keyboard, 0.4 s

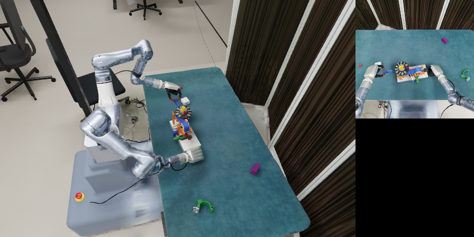R 69 1124 730, -30 54 79, 93 0 36, 0, tips -15 102 93, -38 110 128, -34 77 77, -48 82 64, -65 80 58. L -22 1008 1059, 24 77 -59, 93 0 38, 17, tips -6 102 111, 12 114 144, 13 82 71, 32 78 72, 49 80 66. Camera 1142, -1 75 67, 100 1 0

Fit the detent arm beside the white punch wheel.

L> d4 f5 s10 x17
